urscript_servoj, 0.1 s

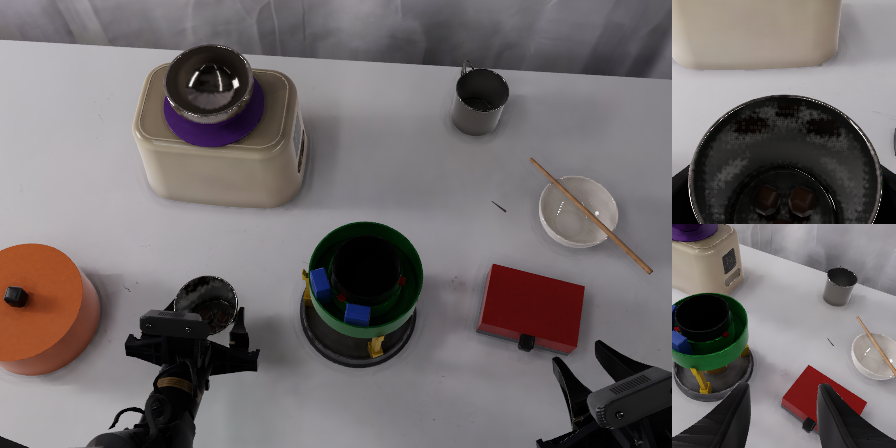R joints 15 36 -53 1 53 -4, 187 -212 335, 79 33 -52, 42 -91 7, 36. L joints -47 86 -13 -52 -46 18, 288 196 95, 86 -4 -50, -5 -100 -2, 82. Camera 5 6 981, 43 3 -90, 7 -100 0
servoj([0.2610, 0.6280, -0.9204, 0.0208, 0.9316, -0.0722]) # right
rq_move(162) # right
servoj([-0.8162, 1.5050, -0.2243, -0.9064, -0.8024, 0.3219]) # left
rq_move(46) # left

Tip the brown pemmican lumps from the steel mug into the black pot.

rq_move(160) # right
servoj([-0.8115, 1.4890, -0.2376, -0.9183, -0.7970, 0.3347]) # left
rq_move(69) # left
